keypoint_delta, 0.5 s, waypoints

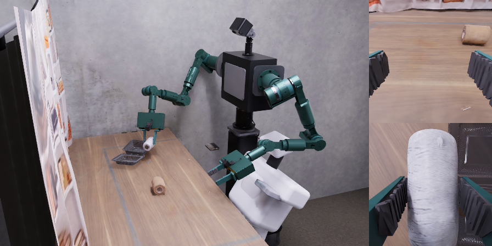R -199 755 1757, -7 90 -42, -97 4 24, 51. L 137 751 1342, -87 38 -31, -34 -1 94, 80. Camera 866, 0 34 94, 100 0 0

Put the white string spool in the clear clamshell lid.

R458507460421497493468493537 L501501502499500500499500500
